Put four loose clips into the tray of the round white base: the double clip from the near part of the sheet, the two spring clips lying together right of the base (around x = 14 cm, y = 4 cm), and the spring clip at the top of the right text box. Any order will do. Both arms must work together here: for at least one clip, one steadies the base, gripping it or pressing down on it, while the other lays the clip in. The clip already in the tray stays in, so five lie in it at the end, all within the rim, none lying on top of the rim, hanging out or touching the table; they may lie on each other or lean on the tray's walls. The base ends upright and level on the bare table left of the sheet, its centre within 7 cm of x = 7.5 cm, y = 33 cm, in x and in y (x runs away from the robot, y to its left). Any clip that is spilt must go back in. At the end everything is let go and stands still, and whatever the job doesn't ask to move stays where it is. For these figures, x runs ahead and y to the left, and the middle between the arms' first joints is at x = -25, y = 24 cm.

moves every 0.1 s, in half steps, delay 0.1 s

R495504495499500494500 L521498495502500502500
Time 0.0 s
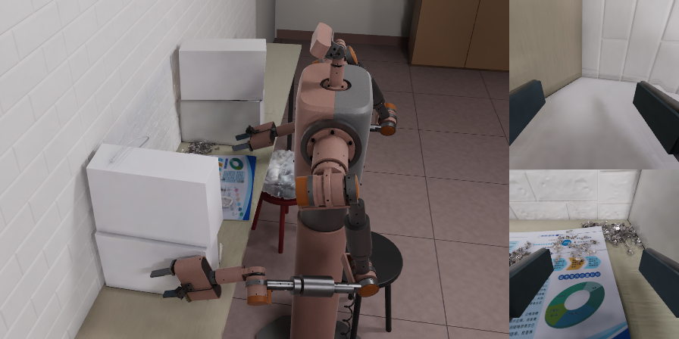C533 R481796738408537513514502599078e632771728 L432790535407533515467406502078e582785532

R490510489499500490500 L546502493503500504500
R484508484500500486500 L575504487503498508500
R479512479499500482500 L597502484505498509500
R476512477497500480500 L609504482507496509500
R476510477497500482500 L613506484507498509500
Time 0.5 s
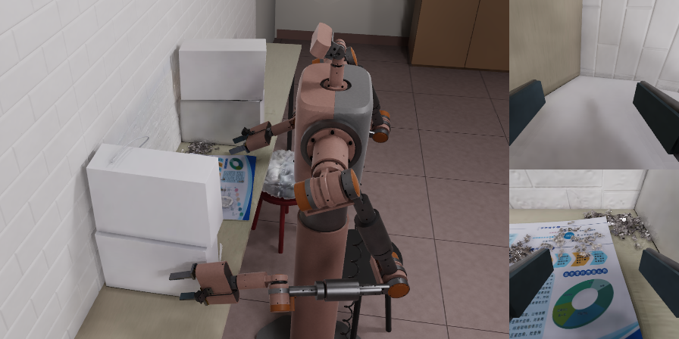C533 R478798734413548512515501599078e624777724 L448787531404524513475403497078e600774520

R476508477497498482500 L613506486539490502500e582376353
R478510475497498480500 L610508494570484494500
R478510477499500482500e425532458 L594504507582482492500
R480510475499500482500e425528456 L581506517588480491500e514428431
R482510472497500480500 L565508541590486481500
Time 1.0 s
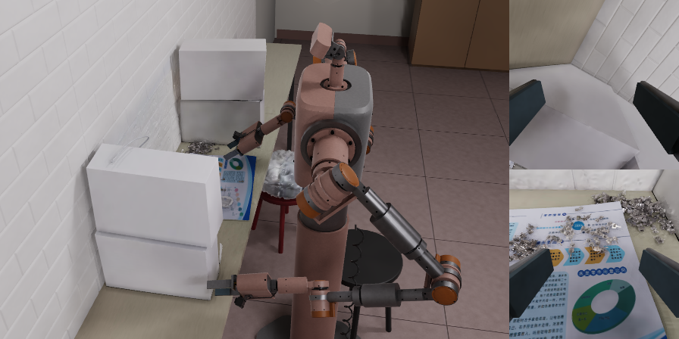C533 R473801728423563511515501599078e606786717 L473785527402516509482420443078e618747491

R484510472497500480500 L554508563593494472500
R484508474497498482500 L545508584593496470500
R486510474497498482500 L535504602591496471500
R488508475497500482460 L528506609593498470500
R491506477498500484460e439508509 L522504608595498472500
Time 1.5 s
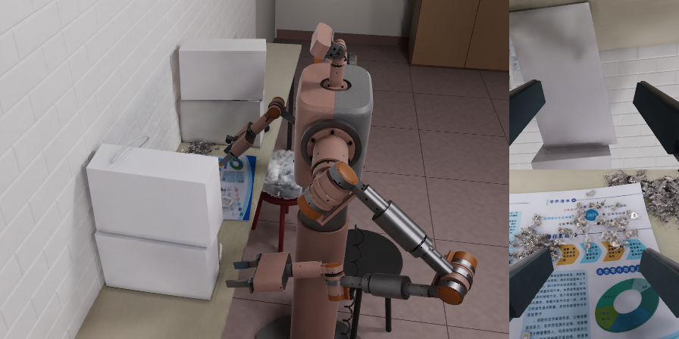C533 R470803722435575510515500599069e588790710 L485788545406528520479498402078e618741486

R493506481497498482460e438508519 L516504609595498472500
R493506483499496480473 L512506607595498472500e458550492
R496504484499500480488 L510508612583498460500e510540567
R496504484497500482495 L509510616571502447500
R495504482497498482500e440498521 L502504615578498438500
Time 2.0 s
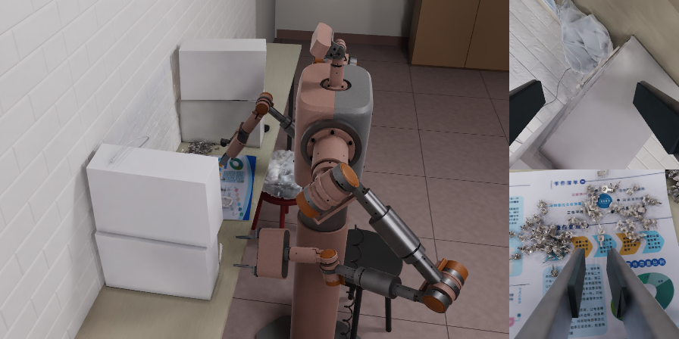C533 R469805717449586508515500599018e571792710 L488790573414531541496575433078e611752488

R498504484497498480500e439496527 L498502628587500433500e392600483
R498504484499498480500 L498508642591504428500e368608481
R498504486499500480500 L496508638587506431500e377594500
R500504484497498480500 L489510621570502441500
R499504482497498482500e450490515 L486516611556498443500
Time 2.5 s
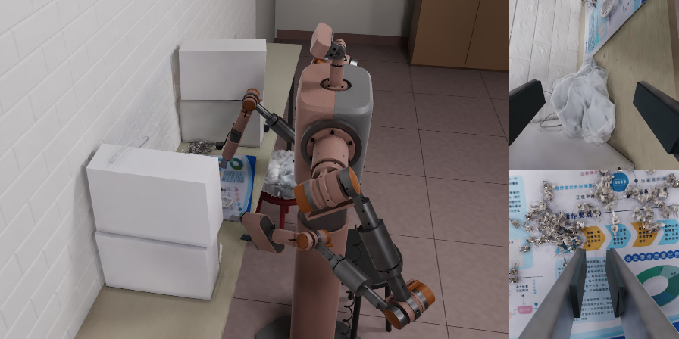C533 R469806712465594505515500599017e556790712 L486792603435537567549587500078e592772495

R500504484497500482500e450490519 L484520611545494445500
R501504480497498480500 L482522612537490448500
R502504486499498480500 L482524612535490448500
R502504484497498480500 L479528608535490446500
R503504481497498480500 L481530604533490447500
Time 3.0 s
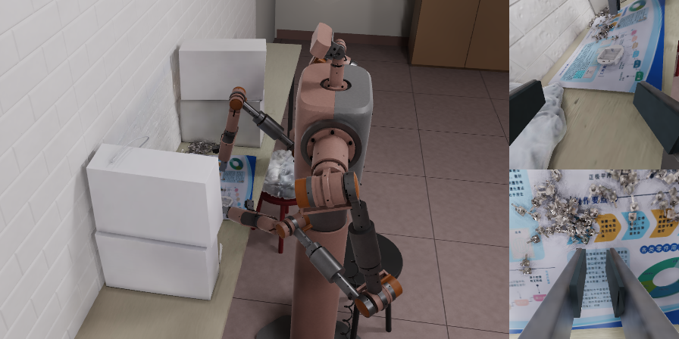C533 R470807708482598503515500599017e545787713 L483798631449538577584544533078e578785515

R504502483497500480500e459486510 L480530602533490449500
R504502483497500480500e460486516 L483524581527492460500
R504504487499498480500 L489520562518494469500e456510531
R501502494499498490500 L495508533510498484500e467508507
L499502510
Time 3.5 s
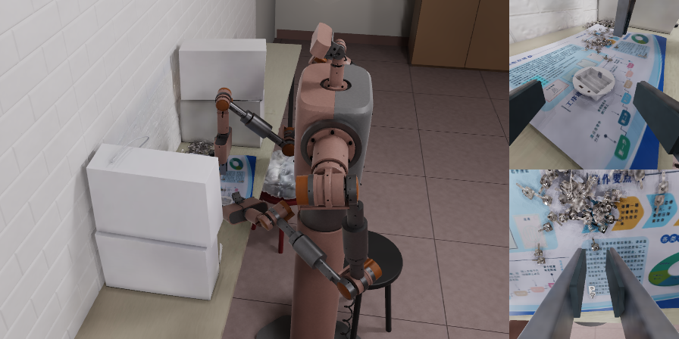C533 R471808703498600500515500599017e535784713 L479805651458537583589500546078e569788533

hold
hold
hold
R502510502 L496514515
R504520499502500498500 L490530528
R506526499 L485534537
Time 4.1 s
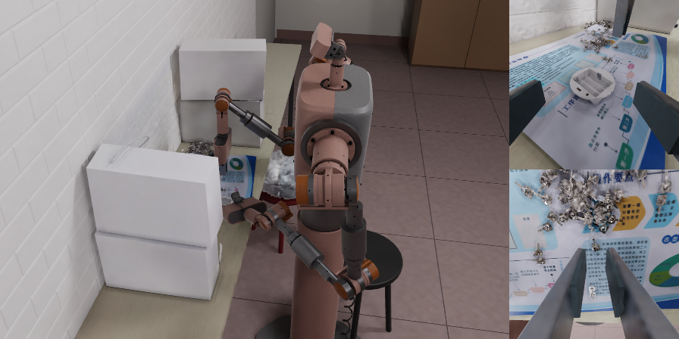C533 R471809703499600500515500599017e536784713 L478807653458537583589500545078e567789533

R506526499 L483530539500498502500
R504520499e509504519 L485520535e463506509
R502516500e503502522 L488512530e456508500
R500516502 L488508528
R500514502 L486506528
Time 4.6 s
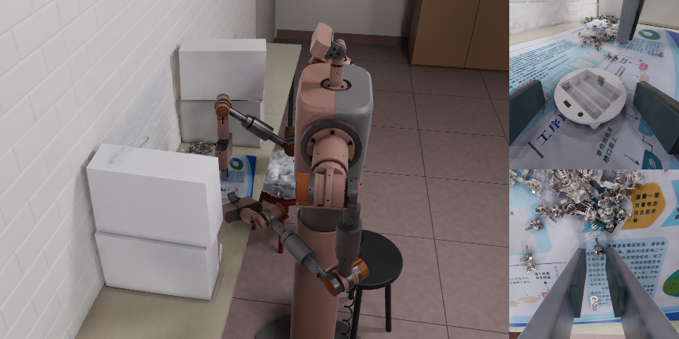C533 R472814702499600500514500599017e538785715 L474813662457537583589500546078e560790538

R500508500500500498489 L492502517500502500481
R500502500500500500489 L499500506500502500481e486502498
L500500502500500500493
hold
hold
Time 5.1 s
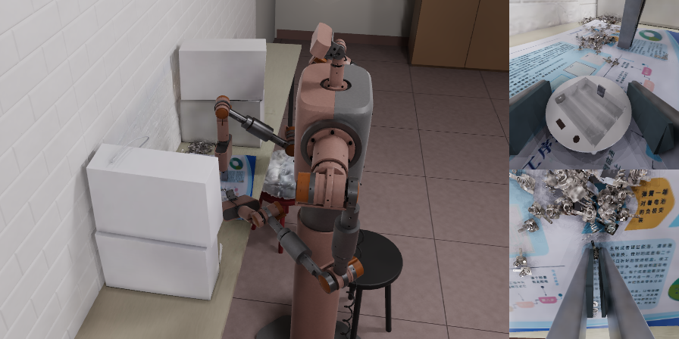C533 R472815702500600500514500599004e539785715 L472813665458536583589500545064e557790540

hold
L500500500500500500506
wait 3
R500482500500506500500
R500464500500512500500
R500464484500530500500
R500470470500550500500
R500482445498556500500e493492451
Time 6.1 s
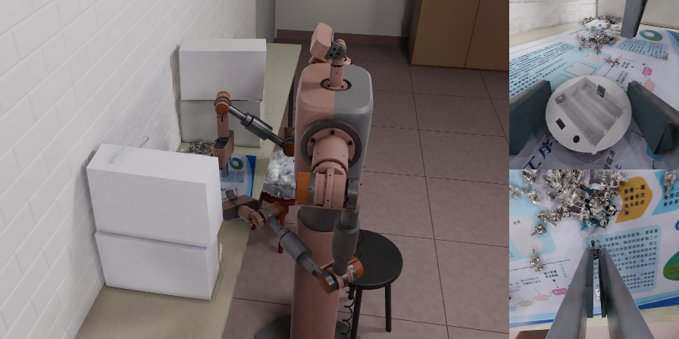C533 R472810701500600501532499595004e537784711 L472813665458536583589500545064e557790540

R502494427498556500500e500494447
R503500423500556500500
R503500421500558500500
R505500421498560500500
R505500421498560500500e507490452
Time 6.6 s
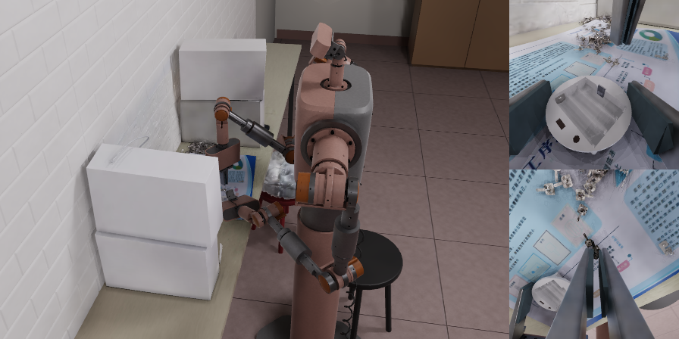C533 R473808681499600500582500557004e537782694 L472813665458536583589500545064e557790540

R505500421500558500500e502490469
R503498423500556500500
R504504441500544500500
R502508455500530500500e493500507
R501514478500514500500e491504522
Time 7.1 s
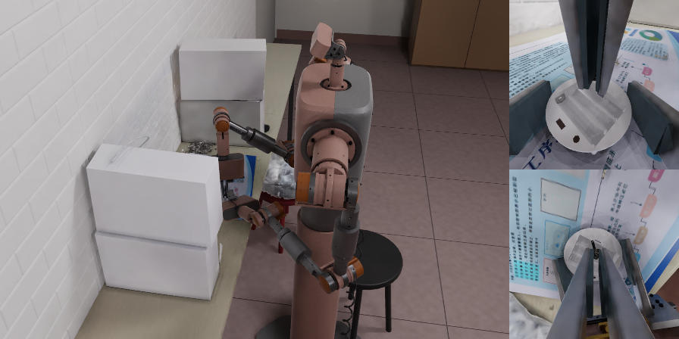C533 R474809664500600499599500514004e538780686 L472813665458536583589500545064e557790540

R499518496
R500510502
Re495502511
Re495500509
hold
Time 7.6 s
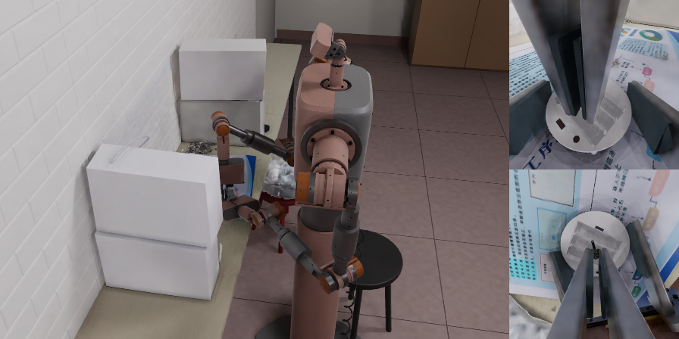C533 R474811662499600499599501511004e537780689 L472813665458536583589500545064e557790540

hold
hold
R497508505
R494516511
R497516508e489506536
R500512502e484506543
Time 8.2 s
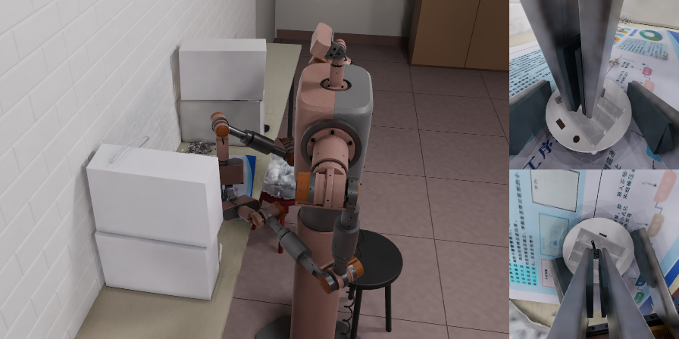C533 R473813663499600499599501511004e537781691 L472813665458536583589500545064e557790540

R501506504502498500506
R499502504502500500506
hold
hold
hold
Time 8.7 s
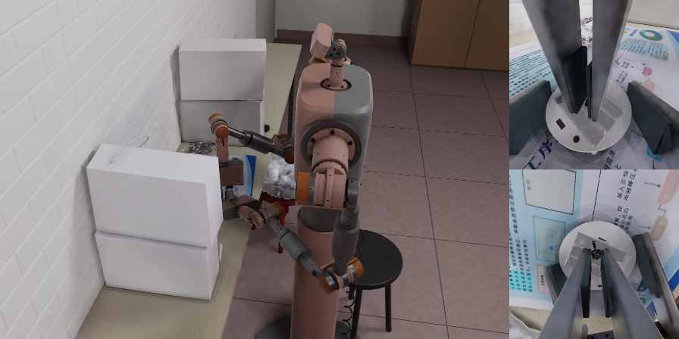C533 R473814663500600500599500511008e535781697 L472813665458536583589500545064e557790540

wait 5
R500478500500496500500
R500456500500492500500
R512454527498482502507
R524462555498474502507e482506573
R536478582500472500500e496514600
R541496603502472500500
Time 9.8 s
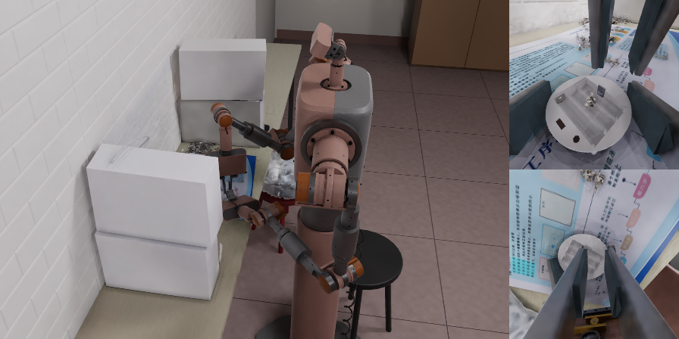C533 R477805671499600499596501526015e532782705 L472813665458536583589500545064e557790540

R545500605502474502500
R545502603502472502500
R539508587500476500500
R533512576500482500500
R521526545502490500500
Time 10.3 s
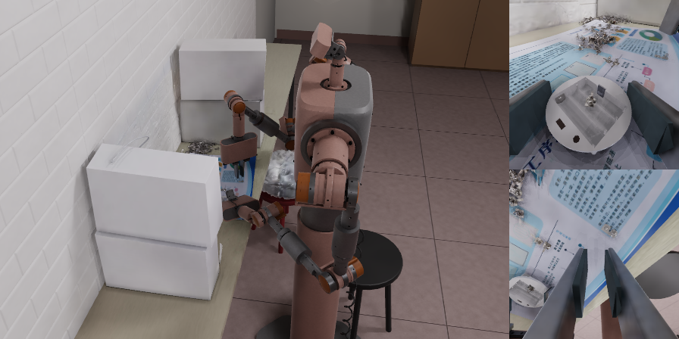C533 R488806695499600499586501551015e539785726 L472813665458536583589500545064e557790540

R509538519
R503524508
R503508504
hold
hold
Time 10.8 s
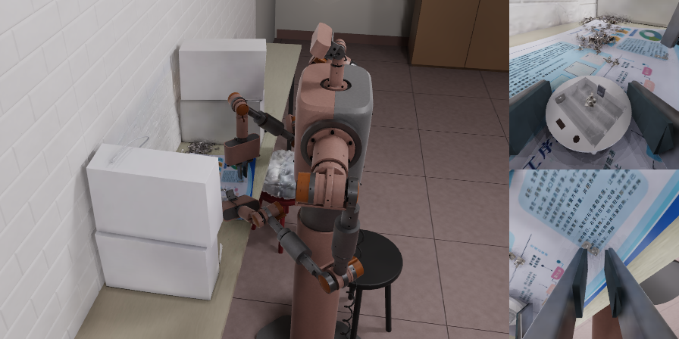C533 R490811699499600500585501553015e545787732 L472813665458536583589500545064e557790540

R500510498
R499522496
R502524498
R502522500
R500512500500500500491
R500504500500500500491
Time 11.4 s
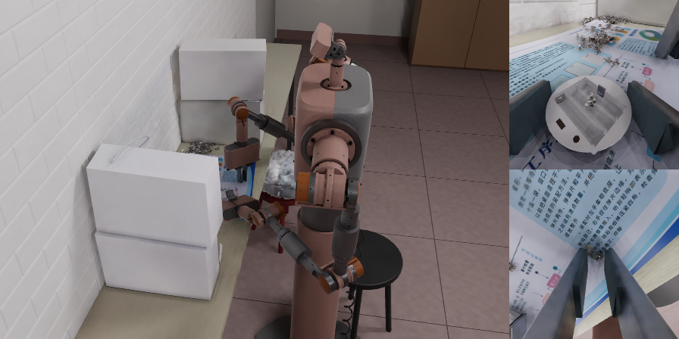C533 R489815698499600499585501553011e547787732 L472813665458536583589500545064e557790540

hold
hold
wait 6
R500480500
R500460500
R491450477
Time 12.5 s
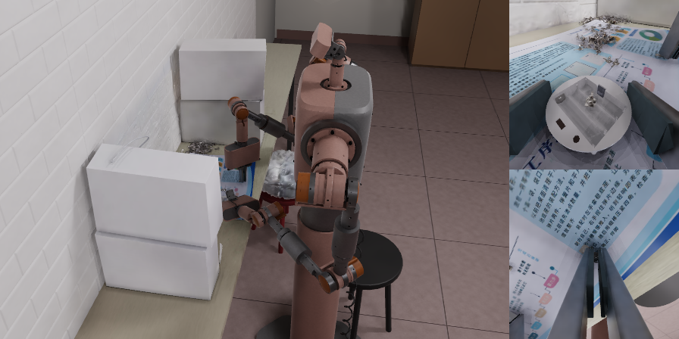C533 R490814699500600500585500553003e546787731 L472813665458536583589500545064e557790540

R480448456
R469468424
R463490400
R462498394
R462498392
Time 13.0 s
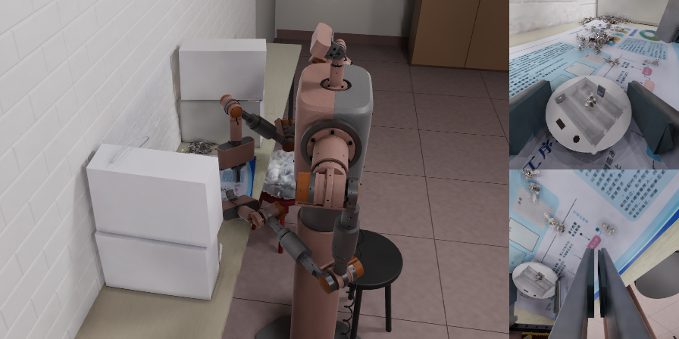C533 R483806683499600500585500552003e534784719 L472813665458536583589500545064e557790540

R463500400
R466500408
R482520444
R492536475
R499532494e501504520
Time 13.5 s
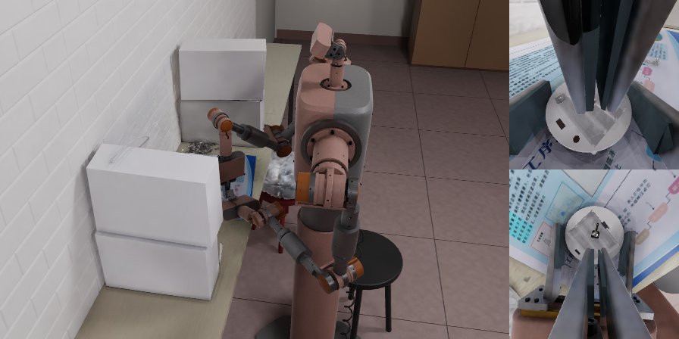C533 R475808661498600499585502553003e528780705 L472813665458536583589500545064e557790540

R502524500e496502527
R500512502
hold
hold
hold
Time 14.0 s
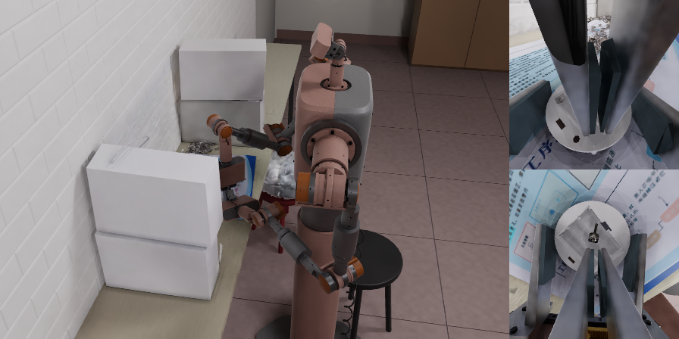C533 R476812661499600500585501553003e528780708 L472813665458536583589500545064e557790540

R500482500500500500507
R500464500500500500507
R492462527500500500509
R482468555500500500508
R505482574e497502565
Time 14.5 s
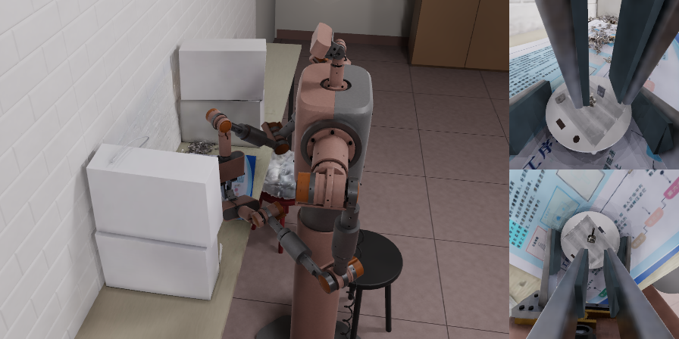C533 R475806665499600500584501554014e526779710 L472813665458536583589500545064e557790540

R529496589e523514577
R541500591
R545502590
R539508571
R531516558
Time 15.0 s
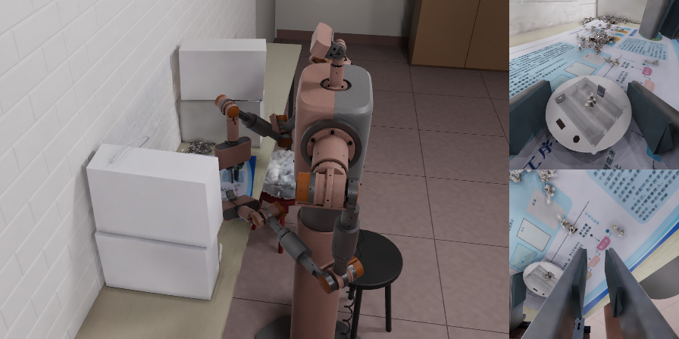C533 R483805686499600500585500553015e531782726 L472813665458536583589500545064e557790540

R517526534
R508534513
R503522506
R502506502
hold
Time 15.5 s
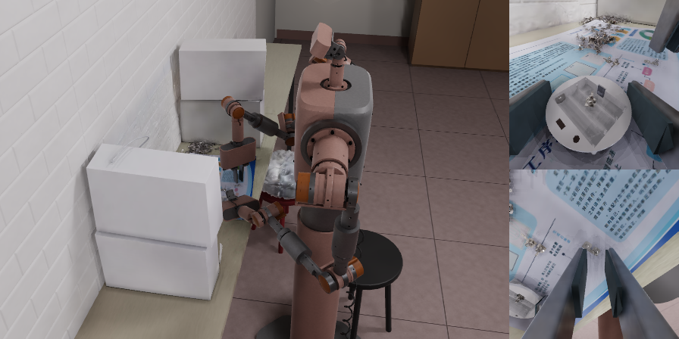C533 R486810692499600500585501553015e539784732 L472813665458536583589500545064e557790540

hold
R500512500
R500524498500502500500
R502526500
R502522500
R502512500500500500491
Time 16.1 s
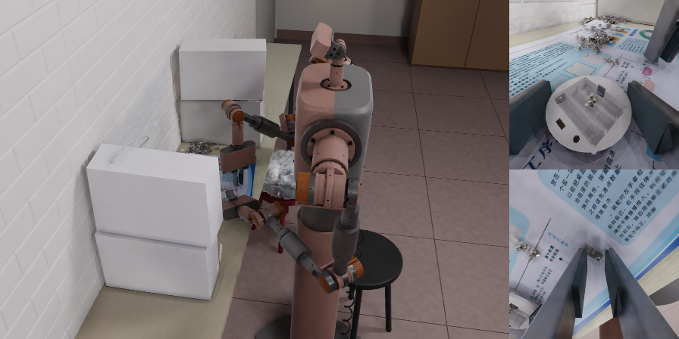C533 R486814692499600500585501552015e541785732 L472813665458536583589500545064e557790540

R500504500500500500491
hold
hold
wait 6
R500480502
R500460502
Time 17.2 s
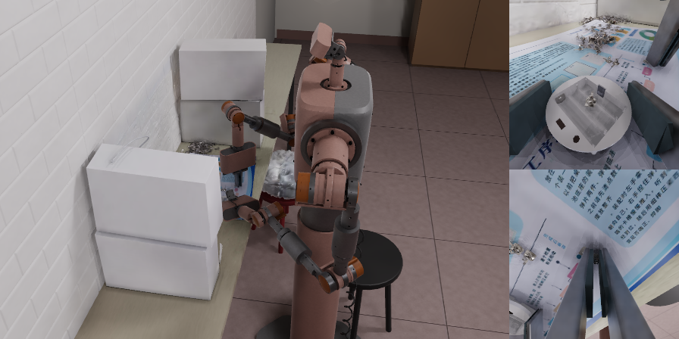C533 R486815692499600500585501552004e540785732 L472813665458536583589500545064e557790540

R487456469
R473458441
R461474415
R455492399
R461498397
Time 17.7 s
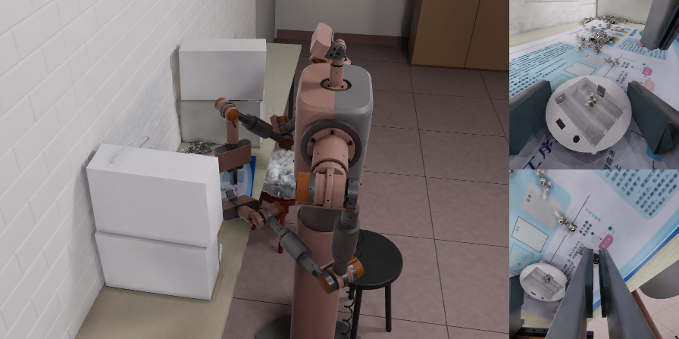C533 R480807680500600500586500552004e531782723 L472813665458536583589500545064e557790540

R465498398
R486514431
R504528461
R508528485
R503522495
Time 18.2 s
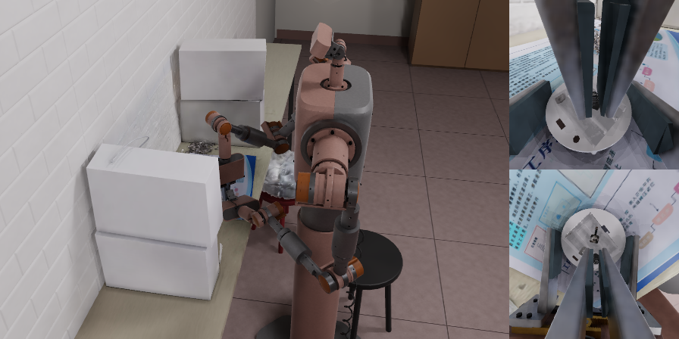C533 R475810662499600500585501552004e526779709 L472813665458536583589500545064e557790540

R500512500e496500515
Re492496513
hold
hold
hold
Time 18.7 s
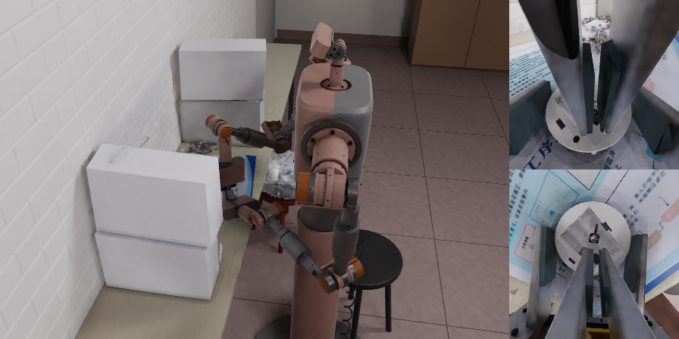C533 R476812661499600500585501552004e526779710 L472813665458536583589500545064e557790540

R502500500500498500506
R500500500500498500506
hold
hold
hold
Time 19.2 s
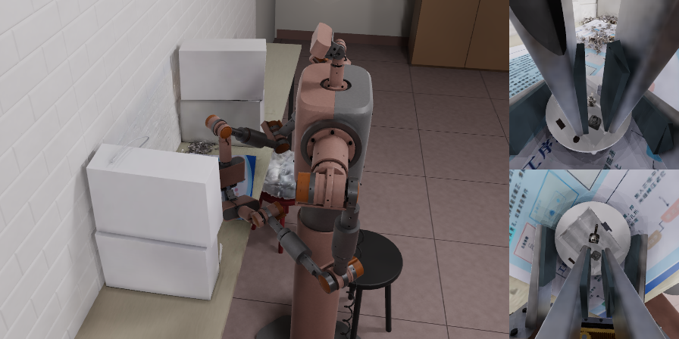C533 R476812661499600500585501553009e526779711 L472813665458536583589500545064e557790540

hold
R500478502
R498456502
R494468525500484500507
R487486552500468500506
R491496566500454500500
R497500575500442500500
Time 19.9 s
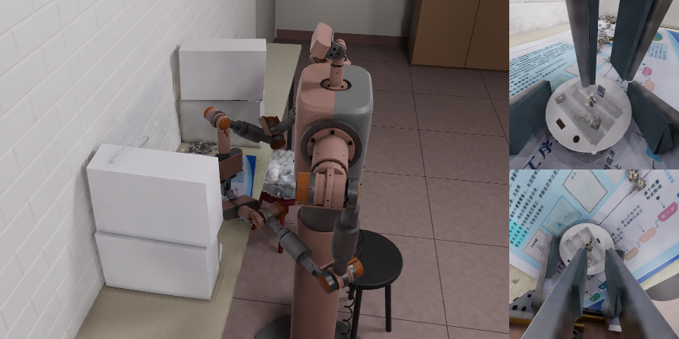C533 R474807668500600500574501567015e522777717 L472813665458536583589500545064e557790540

R498502573500438500500
R500504571502438502500
R500518553502458502500
R501532532500480500500
R500522516500492500500
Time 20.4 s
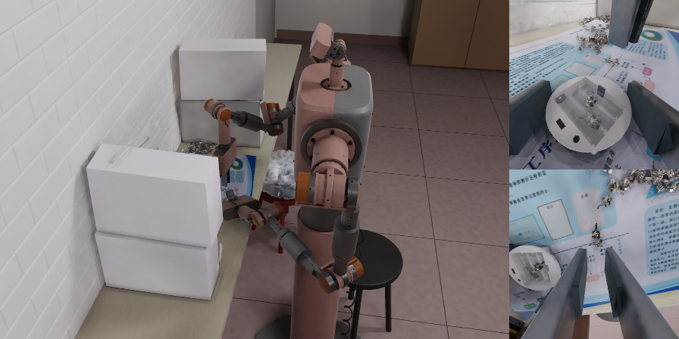C533 R474809684499600500533501594015e522775735 L472813665458536583589500545064e557790540

R501508506
hold
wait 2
R503510493
R506520489500500498500
R505524493
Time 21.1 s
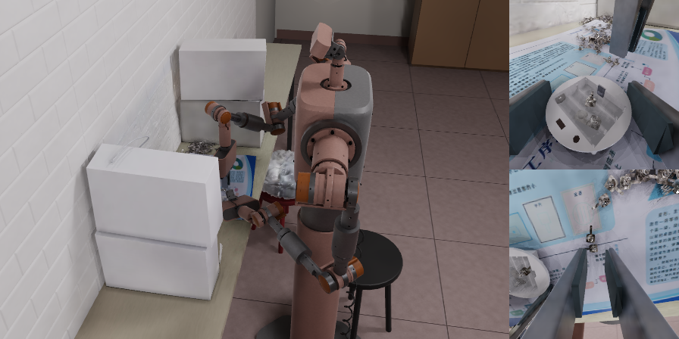C533 R474812685499600500531501595015e524776737 L472813665458536583589500545064e557790540

R502524498
R500514500502502500491
R500504500502500500491
hold
hold
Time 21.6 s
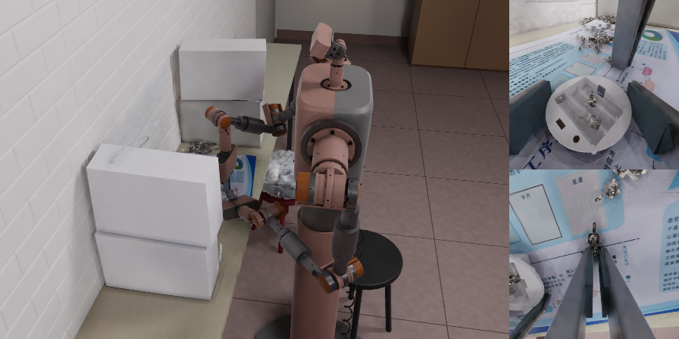C533 R475816684500600500531500595005e525777737 L472813665458536583589500545064e557790540

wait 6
R500482500500504500500
R500464500500508500500
R494462475498526500500
R489466451498544502500
R487482425498548500500
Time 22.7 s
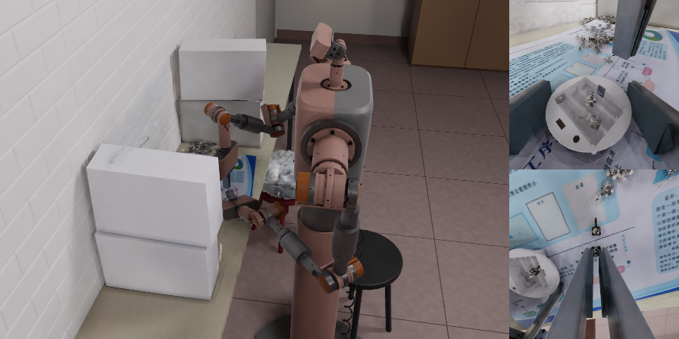C533 R474810681500600500545500589004e523776732 L472813665458536583589500545064e557790540

R483494412498548500500
R488508433500532500500
R494518458500516500500
R499520480500508500500
R501518494
